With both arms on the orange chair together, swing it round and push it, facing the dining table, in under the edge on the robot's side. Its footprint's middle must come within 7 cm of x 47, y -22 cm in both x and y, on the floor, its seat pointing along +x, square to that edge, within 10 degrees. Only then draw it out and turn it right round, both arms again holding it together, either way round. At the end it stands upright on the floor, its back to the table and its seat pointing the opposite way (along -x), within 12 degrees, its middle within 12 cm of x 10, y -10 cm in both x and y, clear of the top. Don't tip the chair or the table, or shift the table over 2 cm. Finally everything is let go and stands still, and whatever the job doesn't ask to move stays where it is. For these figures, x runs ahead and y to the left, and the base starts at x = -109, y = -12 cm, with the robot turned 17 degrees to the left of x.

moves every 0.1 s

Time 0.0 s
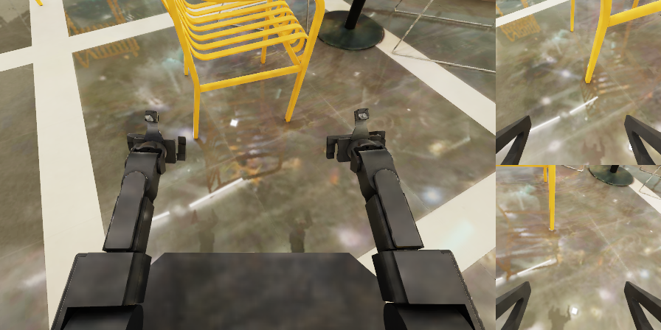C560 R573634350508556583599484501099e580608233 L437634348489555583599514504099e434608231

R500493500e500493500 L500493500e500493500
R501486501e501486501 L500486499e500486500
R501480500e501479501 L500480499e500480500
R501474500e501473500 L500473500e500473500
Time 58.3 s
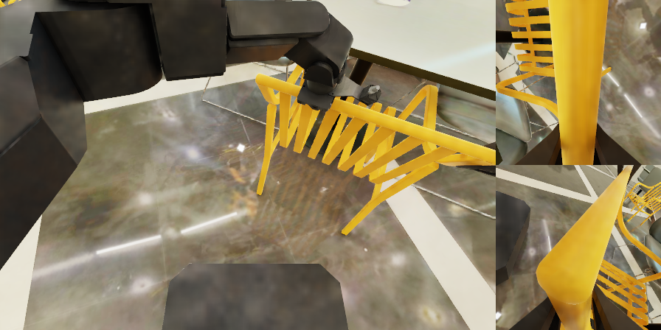C560 R614606312413544522501457590028e643530246 L540598345520593531459537417021e459529314

R480498458498498501490 L485501459498504499490
R480498458498498501490 L483499458498504499490e469516498
R475499461497498501490 L479500463498504499490e467515496
R472500464497499501490 L476500468498504499490
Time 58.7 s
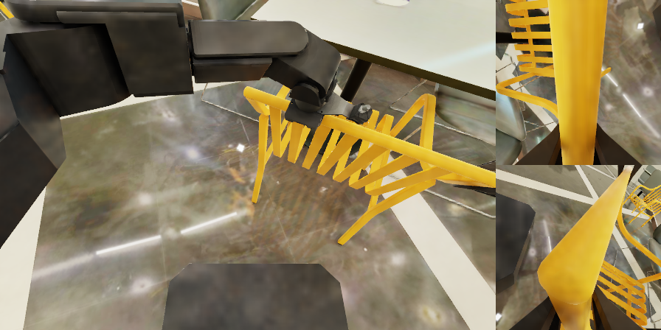C560 R606605300413544523501456590028e645524239 L532598334520593531458537417021e448533313

R467499471497500501490 L472499477499505500490
R464499475497500501490 L469500483499506500490
R462498480497501501490 L467498489499506500490
R462496482497501502490 L466497492499505500490
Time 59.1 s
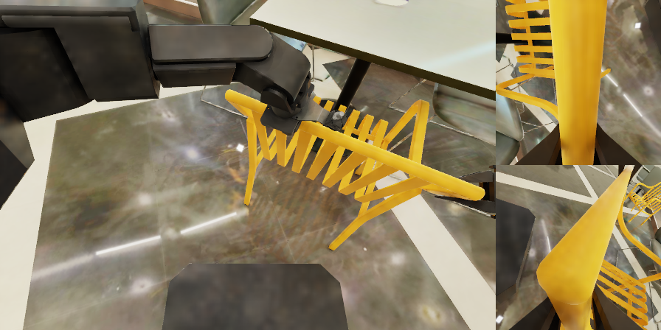C560 R594606295414544525504457590028e646522237 L521598331522593529455536418021e436533311

R462495484498501502490 L466496493500505500490
R463494485 L466494495500505500490
R461494487499501502490 L465494497500505501490
R461494489499502502490 L465493499501505501490e467494489
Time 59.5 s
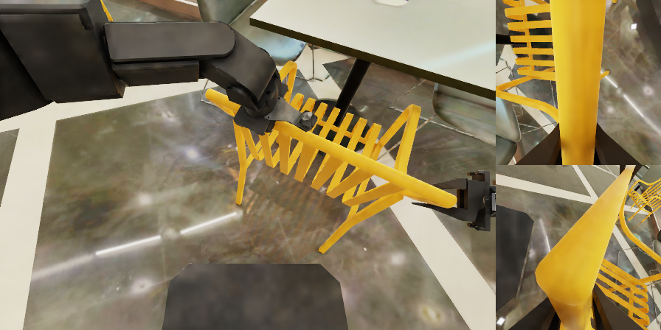C560 R580606291415545528507458590028e646523237 L510598331524593526452535420021e425532308

R461494490499502502490 L464493501501505501490e467495488
R463494491499502502490 L464492501501504501490
R463494491499502502490 L464492503502504501490
R464493491500502502490 L465492503502505500490
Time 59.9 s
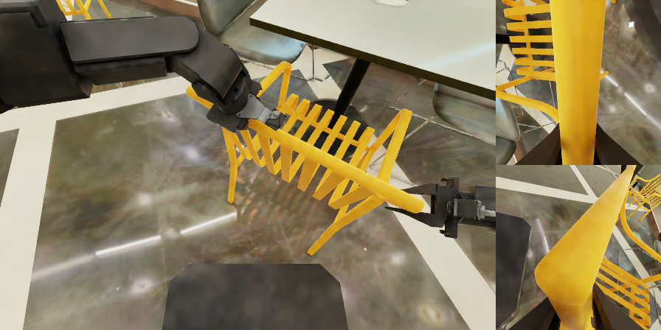C560 R568606290416546530510458590029e645526239 L499598331525594525448535422021e416531304

R463494492500503503490 L464491504502505501490
R461494493499503503490 L463490505502504502490
R460495494499503502490 L462490507502504502490
R461495495500503502490 L464490507502504501490
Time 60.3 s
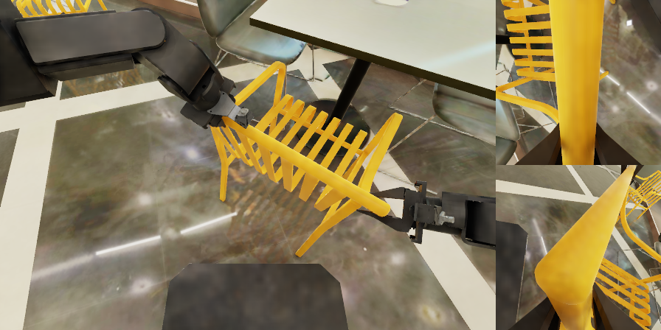C560 R552606288418545535515458590029e644534242 L485598333527594523444534425021e406528299

R462495495500503503490e494528504 L465491509502504501490
R463494495500503503490e493529503 L466490509502504501490
R463494496500503503490 L466490509502503502490
R463493495500503502490 L466490509502503502490e480494485
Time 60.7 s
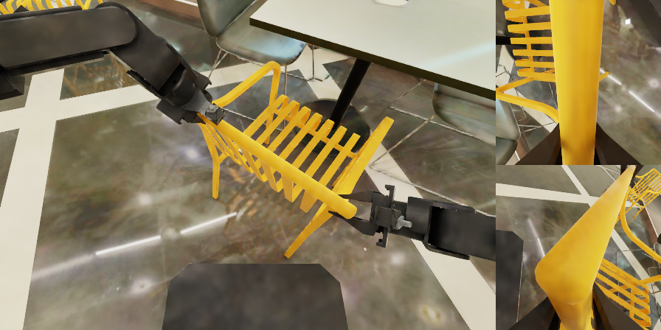C560 R538606287420545539519458589029e640546245 L474598336529593521440535428021e399527294

R462493495500504502490 L466490511502504502490e482494485
R463493495500504503490 L467491511502504501490
R464493495500503503490 L467491512502503501490
R464493496499503502490 L466491511502503502490
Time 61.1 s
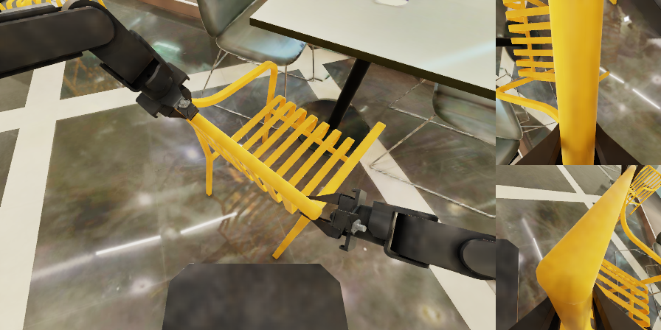C560 R525606286422545543524457587028e634560249 L464598339530593520436535432021e394526290

R463493496499504503490 L466491511502503502490
R462493496500504504490 L465492512502503502490
R462493497500504503490 L466492513502504502490
R463493497499504503490 L466492514501504503490
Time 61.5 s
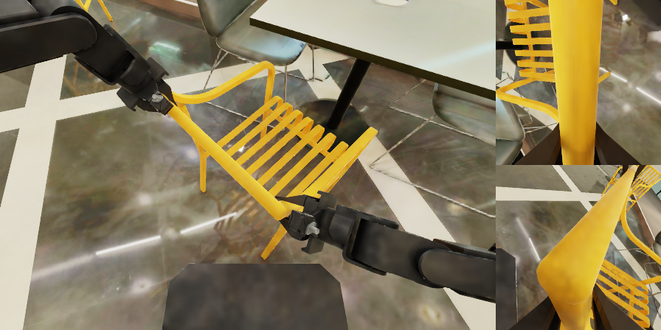C560 R511606286425546548529457586028e623574253 L453598343532593518431536437021e391522287

R464492497499505503490e467537500 L467491514501503503490
R464492498500505503490e464537498 L467491515502503503490
R463491499499506504490 L467490516503503503490
R463492501500506504490 L467490518502503503490
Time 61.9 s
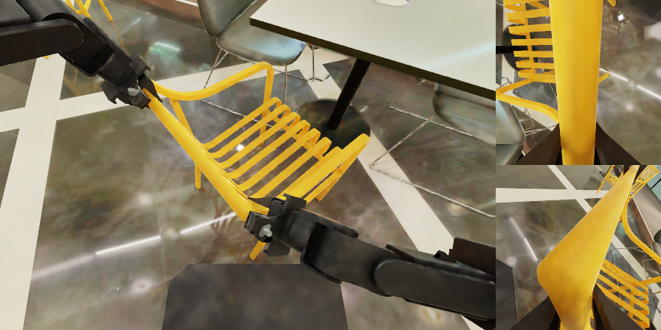C560 R497606286429546553535457583028e609588254 L444598347533593514427535442021e390518286

R463492502500506504490 L469491520502504503490
R463492502500506504490 L469491523503504503490
R478492501500504503490 L478492518503501503490
R481493501499504503490 L482492517503501503490
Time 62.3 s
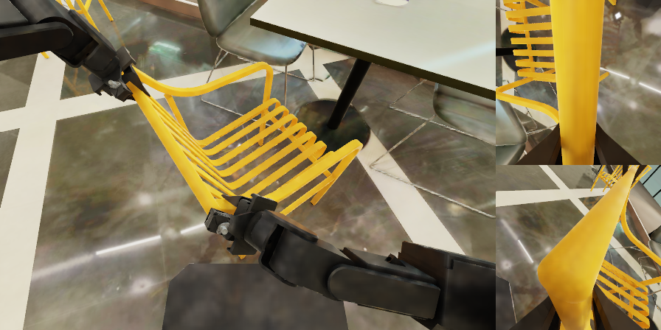C560 R486606287432545558540457581028e594597255 L436598351534593512423535446021e391516286

R481491502500504503490 L485491517502503502490
R476492502499505504490 L482490520503502502490
R486493500499503504490 L487490515503501503490
R489492500499503503490 L489489513502501503490
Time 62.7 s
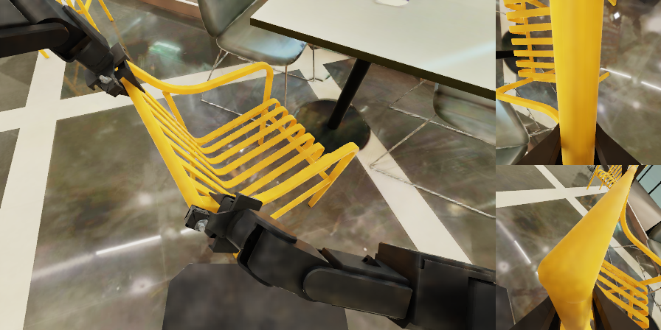C560 R479605288435545561544457579028e586600255 L433598355534593511421535449021e392516287

R490492500500503503490 L491488513502501502490
R488492500499504504490e484508492 L491488514503501502490e502496501
R491493500499503503490e487506492 L493488513503501502490
R493493500499503503490 L494488514503501501490
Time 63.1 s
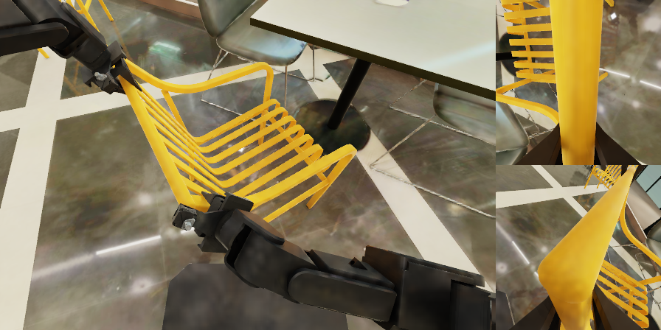C560 R475605289436545563546457577028e581602254 L430598356534594509419534451021e393516288

R494492501499503503490 L496488514503501501490
R494492500499503503490 L496488515504501501490
R494492500499503503490 L497488514504501501490
R496493499499503503490 L498488512503501501490
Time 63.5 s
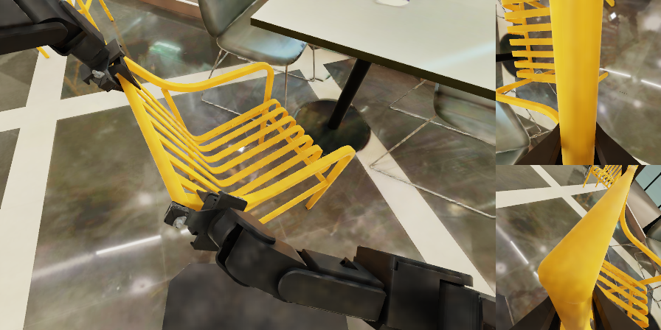C560 R473605290438545564547456577028e578603254 L429598358534594509419534453021e393516289

R499492498499502503490 L499487510503500501490
R501492498499502503490 L500487509503500501490
R501492498499501504490 L501486509503500501490
R500500500500500500490 L500500500500500500490
R500500500
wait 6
B499504494
B497509489
B496514484
B495518482
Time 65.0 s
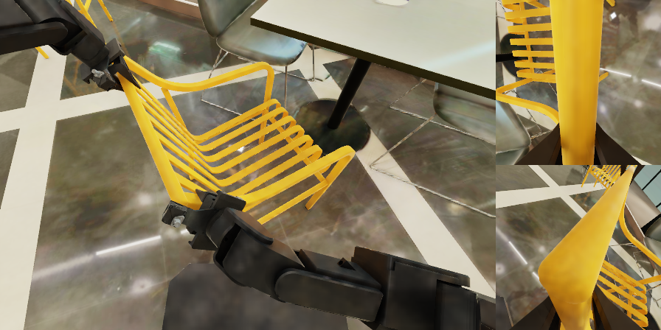C560 R473605290438544565548456576028e577604253 L429598358534594509419534453021e393516289

B494520481
B493520480
B493520479
R500499498 L502500499 B493520479
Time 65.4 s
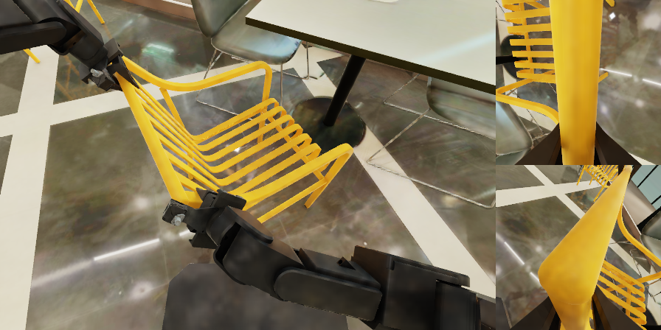C560 R473605291439544566549456575028e577604254 L428598358534594509419534452021e393516289

R500499498 L503500499 B493519479
R500499497 L504500499 B493519479
R500499497 L504500499 B493519479
R500499496 L504500499 B493519479
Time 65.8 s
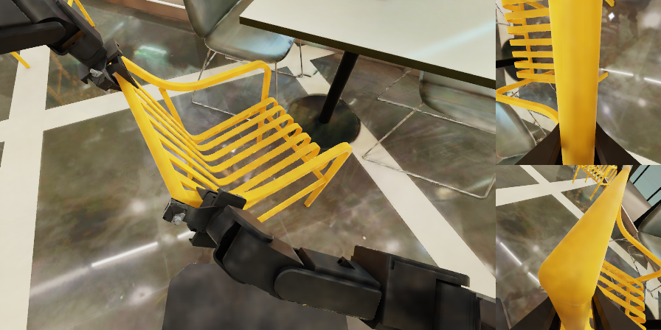C560 R473605291439544566549455575027e577604254 L428598358534594509419534452021e393516289

R500499496 L504499499 B493520479
R499499496 L503499499 B493520479
R499499496 L504499499 B493520480
R499499495 L504500499 B493520480
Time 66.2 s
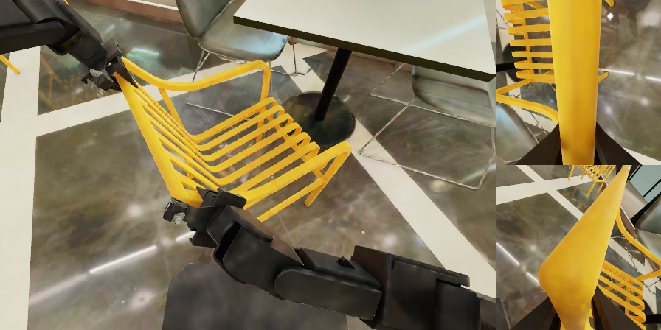C560 R473605292439544566549455575027e577604254 L427598358534594509419534452021e393516289

R499499495 L504499499 B493519480
R499499495 L504499499 B493519479
R499499495 L504499499 B493519479
R499499495 L504499499 B493519479
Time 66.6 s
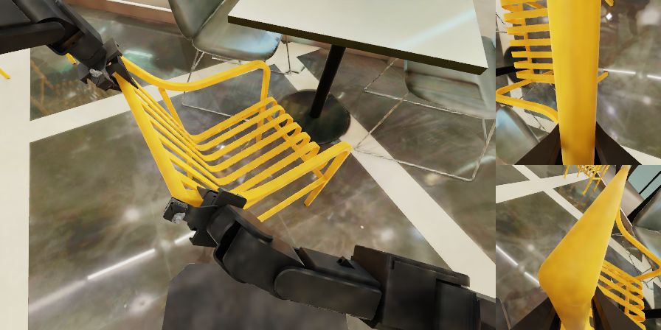C560 R473605292439544566549455575027e577604254 L427598358534594509419534452022e393516289

R499499495 L504499499 B493519479
R499499495 L504499499 B492520479
R499499494 L504499499 B492520479
R499499494 L504499499 B492520479
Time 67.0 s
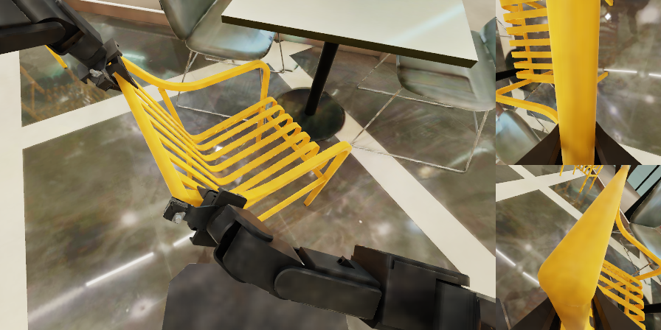C560 R473605292439544566549455575027e577604254 L427598358533594509419534452022e393516289

R498499494 L504499499 B493519479
R498499494 L504499499 B493519480
R498499494 L504499499 B493519480
R498499494 L504499499 B493519479
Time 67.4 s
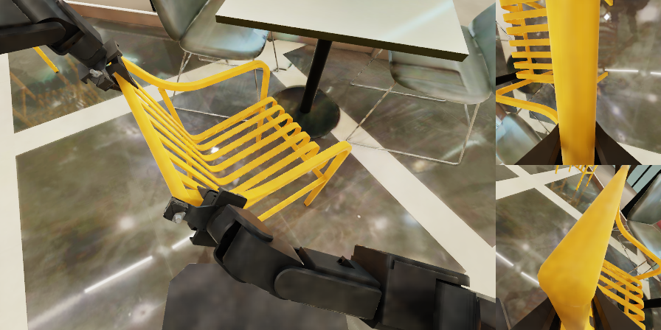C560 R473605292440544566549455575027e577604254 L427598358533594509419534452022e393516289

R498499494 L504499499 B493519479
R498499494 L504499499 B492519479
R498499494 L504499499 B492519479
R498499494 L504499499 B492519479
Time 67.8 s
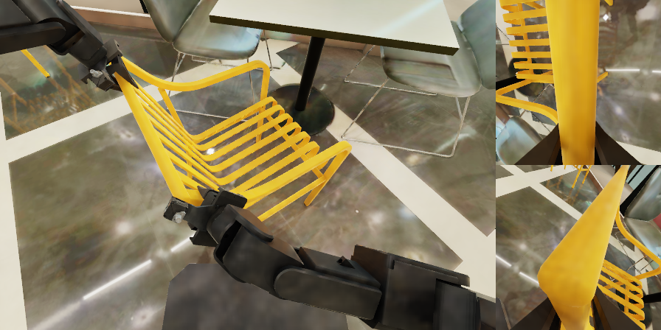C560 R473605292440544566549455575027e577604254 L427599358533594509419534452022e393516289

R498499494 L504499499 B493520479
R498499494 L504499499 B493520480
R498499494 L504499499 B493520480
R498499495 L504499499 B493519480
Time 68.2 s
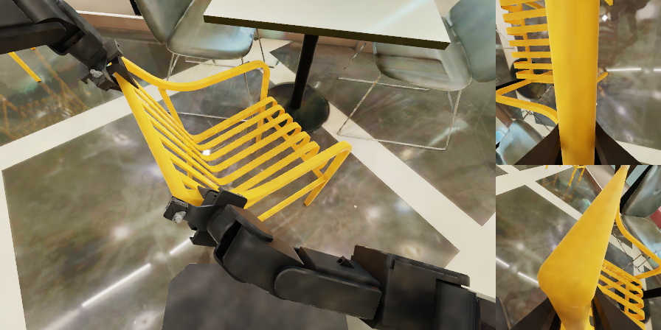C560 R473605292440544566549455575027e577604254 L427599359533594509419534452022e393516289

R498499494 L504499499 B492519480
R498499494 L503499499 B492519479
R498499494 L503499499 B492519479
R498499495 L503499499 B493519479
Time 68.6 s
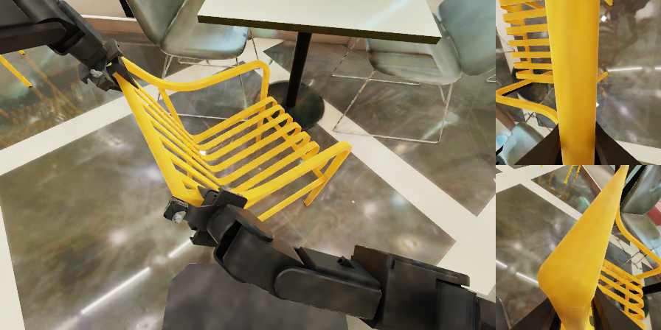C560 R473605292440544566549455575027e577604254 L427599358533594509419533452022e393516289

R498499494 L504499500 B493519479
R498499494 L504499500 B493519479
R498499494 L503499499 B493519479
R498499494 L503499499 B492519479
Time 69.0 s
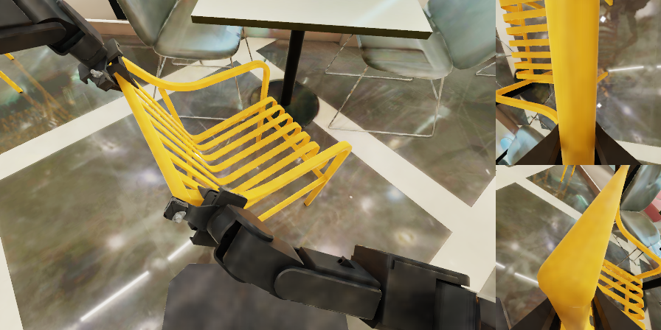C560 R473605292440545566550455575027e577604254 L428599358533594509419534452022e393516289

R498499495 L503499499 B492519480
R498499494 L503499499 B492519480
R498499495 L503499499 B492519480
R498499494 L503499499 B493519479
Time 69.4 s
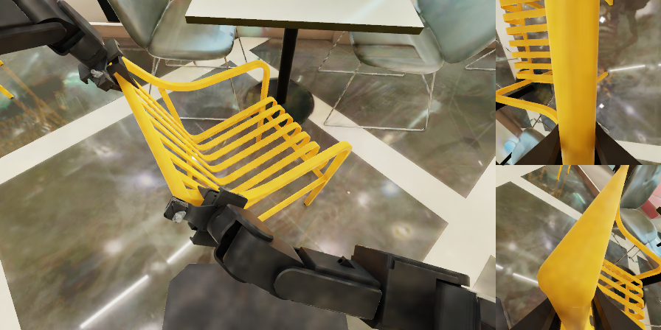C560 R473605292440545566550456575027e577604254 L428599359533594510419534452022e393516289

R498499494 L502499499 B493519479
R498499494 L502499500 B493519479
R498499495 L502499500 B493519479
R498499495 L502499500 B493519479
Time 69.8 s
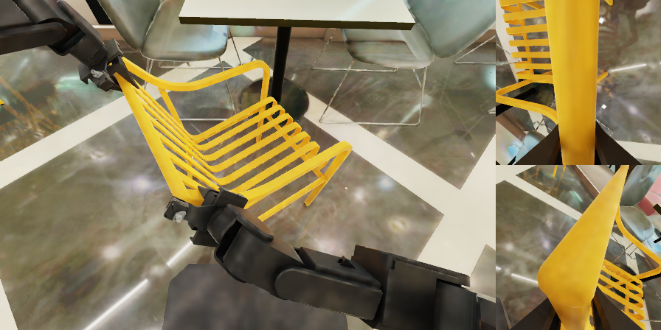C560 R473605292440545566550456575027e577604254 L428599358533594509419534452022e393516289

R498499495 L502499500 B492519479
R498499495 L502499500 B492519479
R498499495 L502499500 B492519480
R498499495 L502499500 B492519480
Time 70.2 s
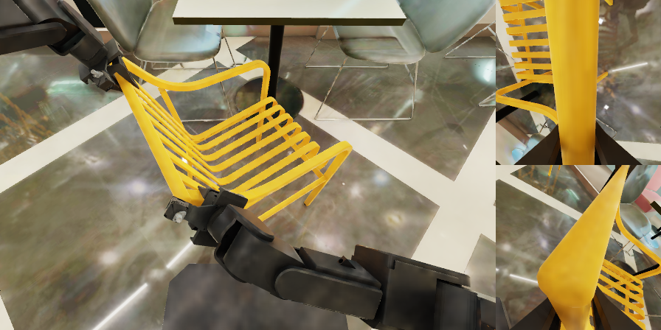C560 R474605292440545566550456575027e578604254 L428599358533594509419534452022e393516289

R498499495 L502499500 B493519480
R497499495 B493519480
R497499495 B493519479
R497499495 B493519479
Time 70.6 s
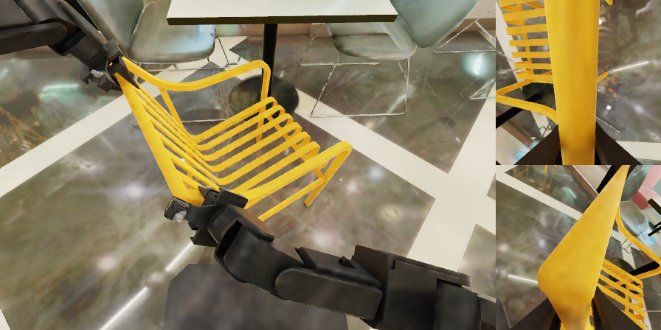C560 R474605292440545566550456575027e578604254 L428599359533594509419534452022e393516289

R497499495 B493519479
R497499495 B494519479
R497499495 B494519480
R498499495 B494520480
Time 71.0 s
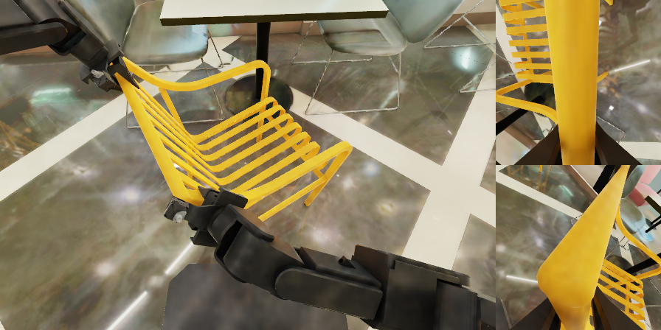C560 R474605292440545566549456575027e578604254 L428599359533594509419534452022e393516289

R498499495 B495520480
R498499495 B495520480
R498499495 B495520479
R498499495 B495520479
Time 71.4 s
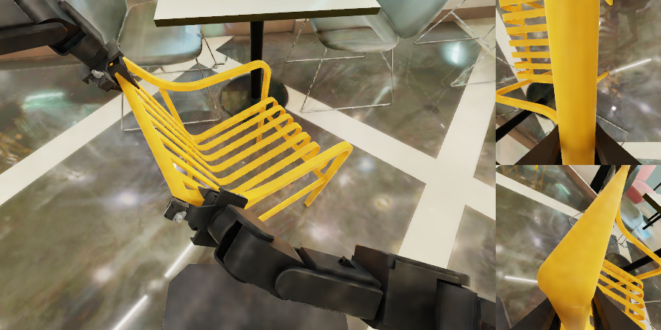C560 R474605292440545566549456575027e578604254 L428599358533594509419534452022e393516289

R498499496 B495520479
R498499496 B495520479
R498499496 B495520480
R498499496 B495520480
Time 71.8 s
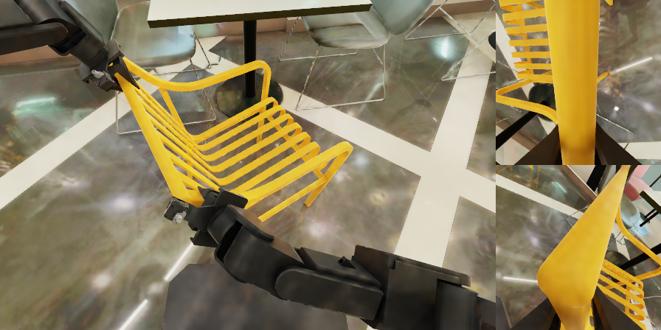C560 R473605292440545566549456575027e578604254 L428599358533594509419534453022e394516289

R498499496 B495520480
R498499496 B495520480
R498499496 B495520479
R498499496 B495520479
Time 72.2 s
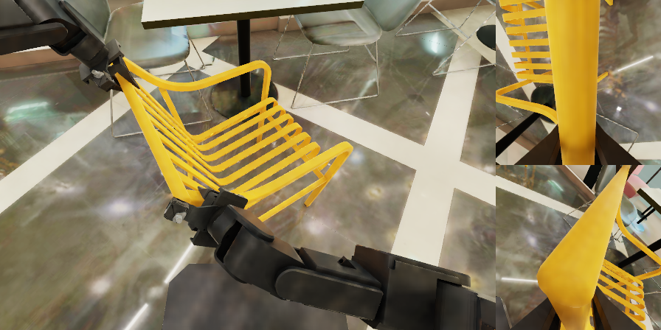C560 R473605292440545566549456575027e578604254 L428599358533594509419534453022e394516289

R498499496 B495520479
R498499496 B495520479
R498499496 B495520479
R498499496 B495520480
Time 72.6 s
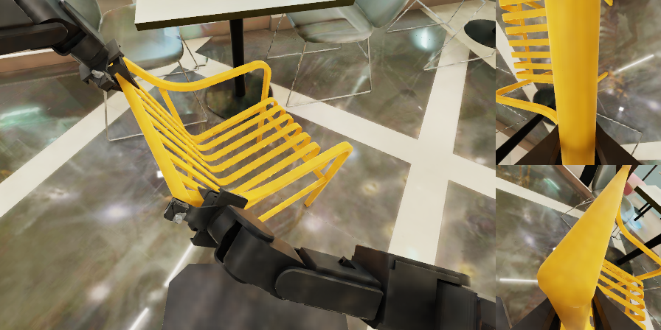C560 R473605291440545566549456575027e578604254 L428599358533594509419533452022e394516289

R498499496 L501498500 B495520479
R498499497 L500498501 B495521478
R498499497 B496517482
R498499497 B496517483
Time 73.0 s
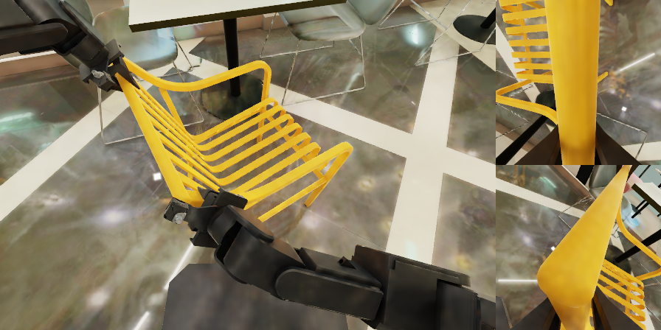C560 R473605291439545566549456575027e578604254 L428599358533594509419534453022e394516289

R498499497 L500498501 B496517483
R498499497 L500498500 B496518481
R498499497 L500498500 B495520480
R498499497 L500498501 B495520479
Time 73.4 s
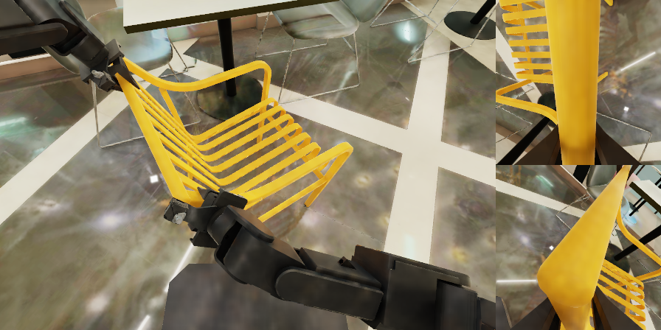C560 R473605291439545566549456575028e578604254 L428599358533594509419533453022e394516289

R498499497 L500498501 B495520479
R498499497 L499498501 B495520479
R498499497 L499498501 B495520479
R498499497 L499498501 B496515485
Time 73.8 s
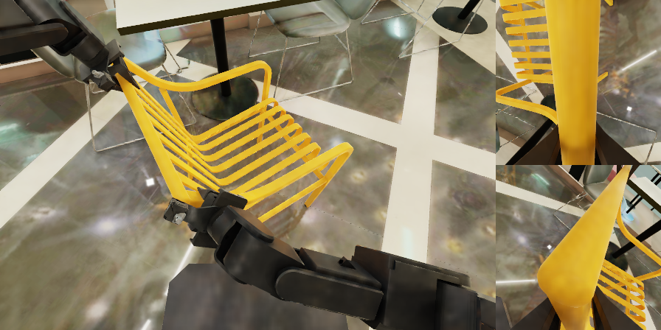C560 R473605291439545566549456575028e578604254 L428599358533594509419534453022e394516289

R499499497 L499498501 B497511491
R499499498 L499498501 B499506495
R498499498 L499498501
R498499498 L499498500
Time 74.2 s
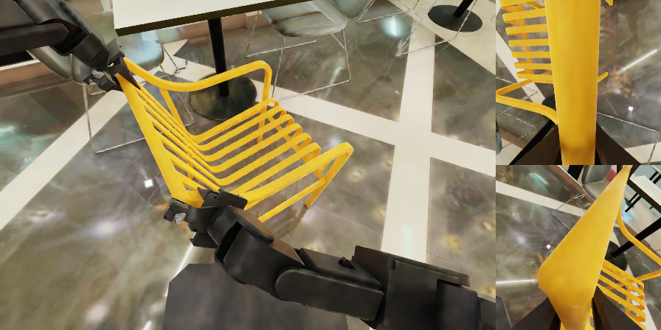C560 R473605291439545566549456575028e578604254 L428599358534594509419534453022e394516289

R499499498 L499498500
R499499498 L499498500
R499499498500499501528 L499498500500500500535
R498499498500499501528 L499498500500499500535
R500500498500499500525 L497498500500499501530
R505500508501502499506 L487500500499497501510
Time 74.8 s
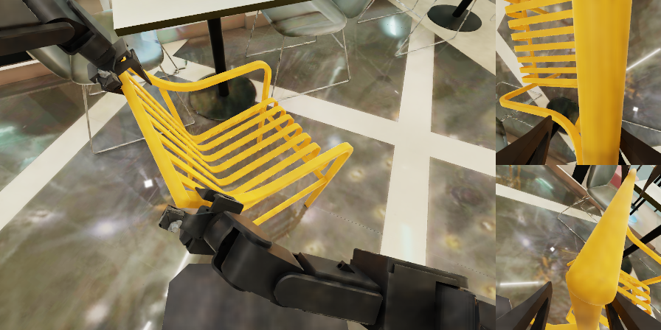C560 R471605288436544563547458577053e577604253 L433598358535593508417535456054e394516290

R506500509 L483500501499496502500
R504500507 L485500501500496502500
R503501505 L487499502500497501500
R508497497500501499531 L486490500500497501531
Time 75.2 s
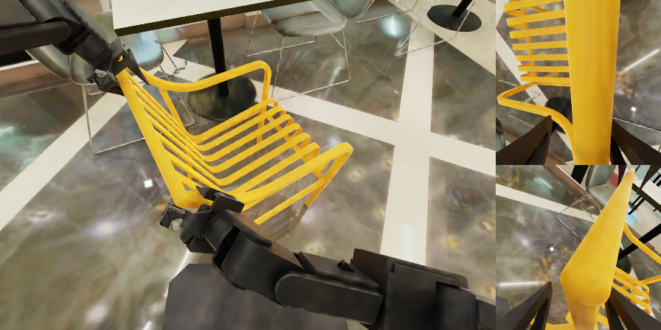C560 R472605289437544564548458577059e578604253 L430598358534594509418534454060e394515289

R514492490500501499531 L487482500500498501531
R524488486500499499519 L491469497501498500519
R531489483499498499500 L495465492500498501500
R532491485499498498500 L500466489499499501500
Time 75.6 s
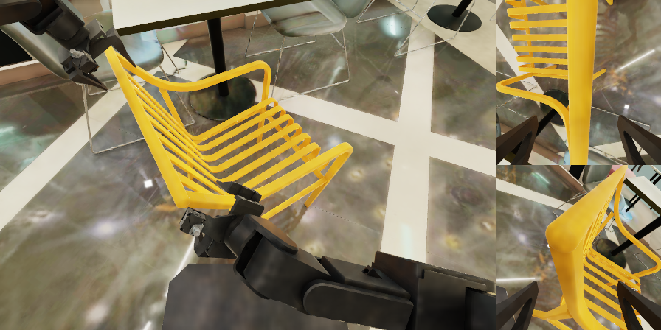C560 R482602286439546565547455576083e586601252 L424587358532594511420533449084e391510286

R529501495497496497500 L510476488499498501500
R527508506497495497500 L517486486499495501500
R533513518500497494500 L520490483499495502500
R524507517501499495500 L517490489
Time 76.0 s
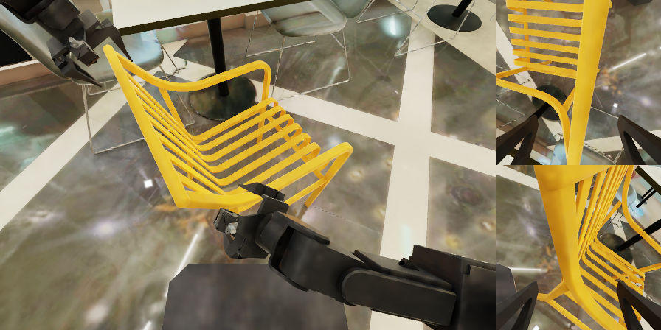C560 R492606286437552558540457581083e598596253 L426582354527596512425529441084e389507283

R522508515500498495500 L518489490500499500500
R523512515498496495500 L516490488499494502500
R533515524499497493500 L521489486499495502500
R525513520500499494500e519483503 L518492490500498500500
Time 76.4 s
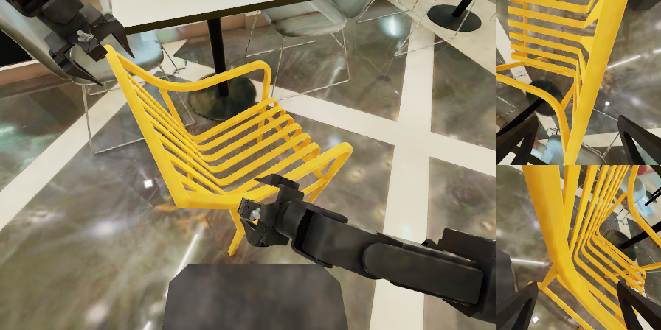C560 R502611292438557553532457584083e609587256 L431577350523596514430526433084e388506282

R523513518500499494500e516485502 L519495490499498501500
R524514517498497494500 L520497486498494502500
R534520521497497491500 L524498484498495502500
R528513523500500493500 L523502487498499501500
